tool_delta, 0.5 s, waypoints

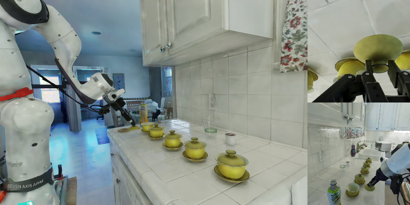R -130 190 859, 57 82 1, -10 5 99, 28. Camera 280, 0 9 100, 100 5 0

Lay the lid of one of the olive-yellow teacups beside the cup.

R528505531497498503472
